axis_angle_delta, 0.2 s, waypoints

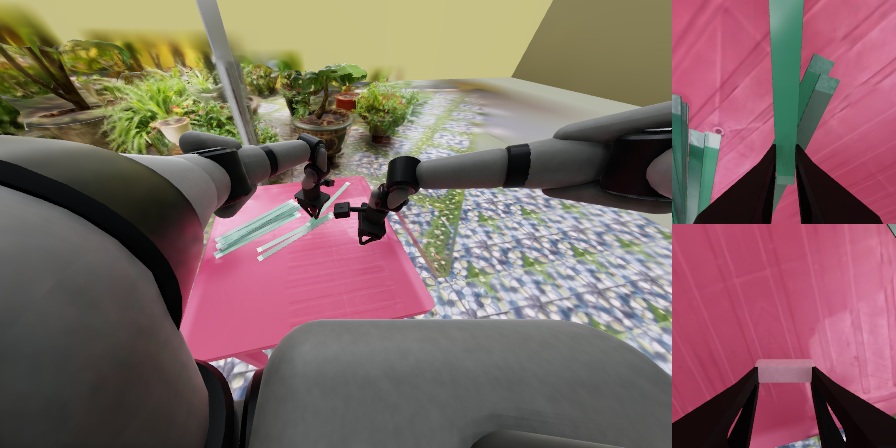R 437 -25 57, 6 21 -98, 100 -9 4, 43. L 551 133 34, 0 -1 -100, -52 -85 1, 16. Base. Camera 67 62 500, 69 -1 -73, 0 -100 1

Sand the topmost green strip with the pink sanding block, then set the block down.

right position: -0.8 -0.6 -1.6; rotation: -0.55 0.79 -0.27 3.1; gripper: 0.0
left position: 0.2 0.1 -0.2; rotation: -0.16 -0.66 0.74 0.5; gripper: 0.0
base: 0.0 0.0 0.0
